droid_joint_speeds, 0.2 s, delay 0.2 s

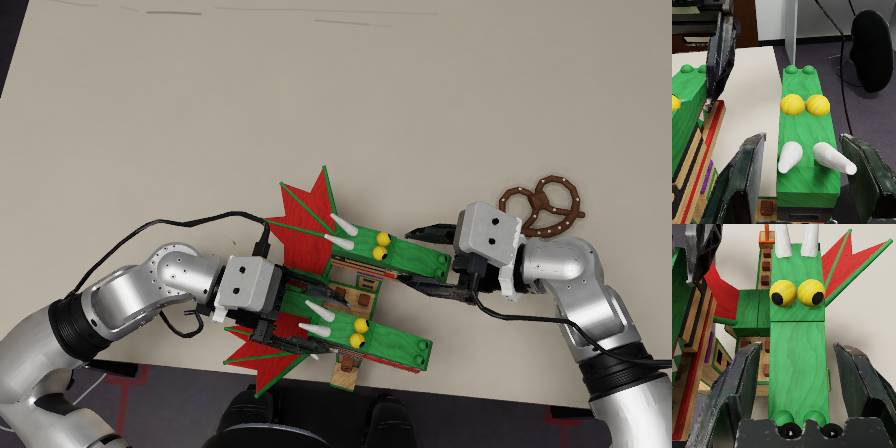R joints -97 -87 84 -2 82 12 61, 284 -94 235, 14 86 -49, 98 -18 -3, 44. L joints -72 70 -44 -23 -80 26 -47, 201 -18 245, -17 -95 -25, -98 18 1, 45. Camera 99 -30 919, 30 3 -95, 9 -100 0

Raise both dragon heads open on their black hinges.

[0.00, 0.02, 0.00, 0.00, 0.00, 0.00, -0.01, 0.45, 0.00, -0.07, -0.03, -0.04, 0.01, 0.01, 0.11, 0.45]
